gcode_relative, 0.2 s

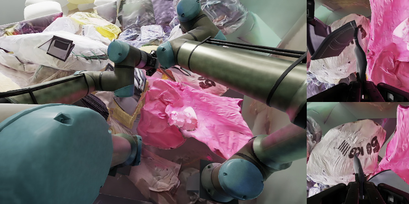R 581 -83 408, 55 -21 -81, -83 -7 -55, 6. L 464 88 351, 61 -35 -71, -72 10 -68, 4. Camera -89 -19 867, 52 14 -84, 21 -98 -3

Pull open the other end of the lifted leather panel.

T1 G91 G1 X6.4 Y-0.1 Z11.4 A-3.9 B3.7 C6.2 S0.0
T2 G91 G1 X-19.6 Y17.5 Z-5.3 A-2.8 B5.1 C5.0 S0.0
